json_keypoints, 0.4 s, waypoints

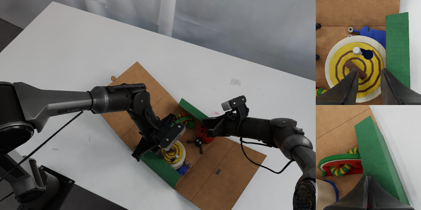R 372 -65 79, 11 78 -61, 77 -45 -45, 0. L 229 21 82, -11 -43 -90, -96 29 -2, 26. Camera 26 -50 732, 45 20 -87, 41 -91 0
{"right": {"points": [359.0, -159.4, 151.9, 364.4, -60.6, 83.1, 379.8, -69.7, 74.2]}, "left": {"points": [242.6, 72.5, 189.5, 207.4, 27.7, 81.4, 251.4, 14.2, 82.4]}}

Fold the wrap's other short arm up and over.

{"right": {"points": [359.4, -160.1, 159.2, 365.2, -62.4, 89.1, 380.6, -71.6, 80.3]}, "left": {"points": [238.7, 74.8, 191.9, 201.3, 31.5, 83.9, 245.2, 18.1, 83.8]}}
